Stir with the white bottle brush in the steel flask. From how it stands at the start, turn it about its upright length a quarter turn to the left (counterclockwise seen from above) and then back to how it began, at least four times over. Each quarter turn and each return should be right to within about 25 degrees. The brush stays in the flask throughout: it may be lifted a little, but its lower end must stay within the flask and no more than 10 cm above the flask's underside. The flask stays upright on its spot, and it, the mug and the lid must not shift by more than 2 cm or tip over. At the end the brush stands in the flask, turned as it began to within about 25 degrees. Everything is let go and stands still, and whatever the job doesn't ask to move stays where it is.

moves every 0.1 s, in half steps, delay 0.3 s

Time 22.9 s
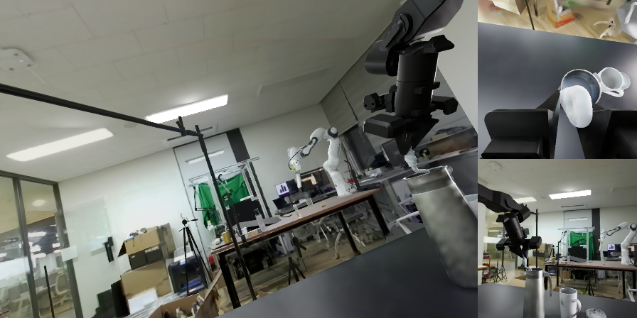C488 R598503369493579561598495519010

R500500489497460492491
R500498489499460493491
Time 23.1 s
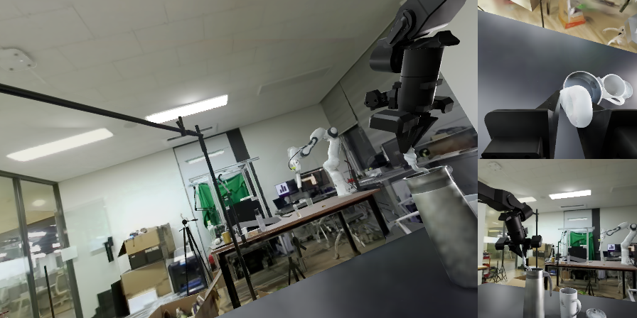C488 R598502368484579559593492536010

R502498490499460493491
R502498490499460493491
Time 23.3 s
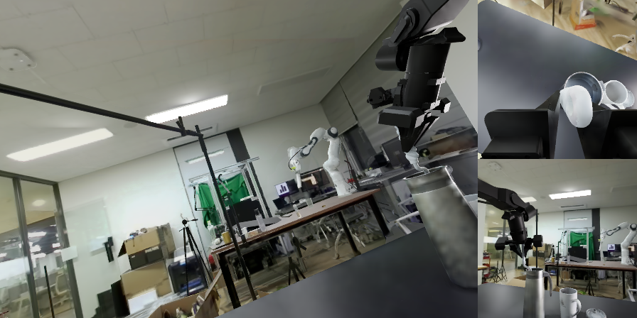C488 R598502367477580556587491548010

R503496493499468493491
R502498494498476495491
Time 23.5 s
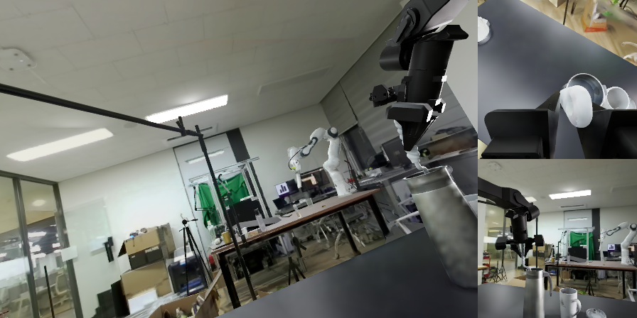C488 R598501366471581552579490560010

R500500500500496500491
R497500503501512503491
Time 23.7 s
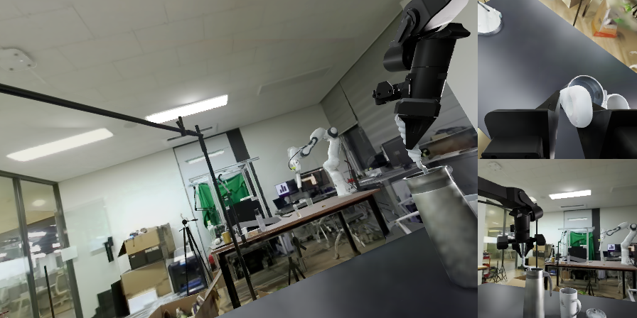C488 R599501365466581547570488570010

R497504507501528507491
R496502509501536507491
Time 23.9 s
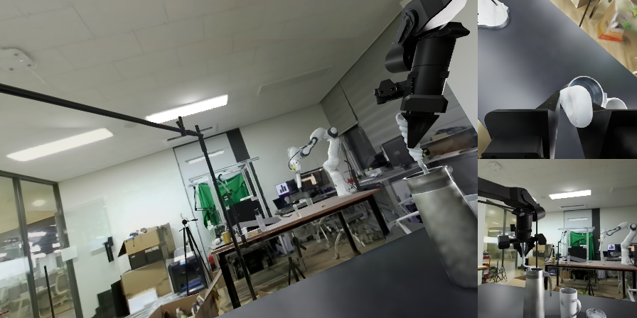C488 R599501364464582544565488575010

R498502510501540507491
R500502511501542507491
